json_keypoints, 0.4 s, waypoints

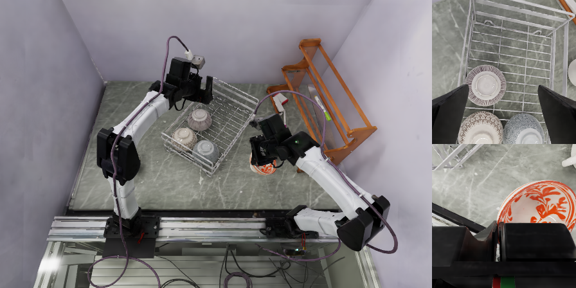R 206 -143 188, 39 34 -86, 39 -90 -18, 4. L 473 58 244, 69 -46 -56, -44 -88 18, 91. Camera -189 29 957, 52 -4 -86, 0 -100 4
{"right": {"points": [159.0, -183.4, 291.1, 201.0, -132.4, 190.2, 210.1, -153.8, 186.0]}, "left": {"points": [390.2, 113.6, 311.3, 448.1, 9.4, 254.3, 497.2, 106.4, 234.0]}}

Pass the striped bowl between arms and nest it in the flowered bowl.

{"right": {"points": [138.0, -177.5, 224.9, 187.0, -163.9, 115.7, 195.3, -181.8, 119.1]}, "left": {"points": [412.4, 100.3, 264.1, 463.9, 12.6, 179.6, 512.7, 112.3, 178.7]}}
